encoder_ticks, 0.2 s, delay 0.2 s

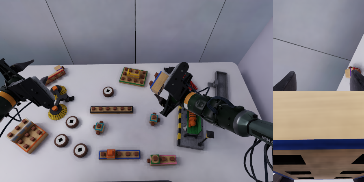R joints 18 85 -35 -47 -18 5, 357 -137 184, 71 46 -53, 70 -56 44, 63. L joints 7 66 -32 47 -19 22, 366 280 279, 94 -17 -29, -34 -41 -85, 59. Camera 2 -33 704, 55 -1 -83, -2 -100 0
2255,3016,1650,1516,1845,2103,63,2123,2794,1685,2584,1832,2298,59

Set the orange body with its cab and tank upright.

2267,3016,1681,1443,1718,2039,23,2068,2781,1725,2668,1712,2231,59
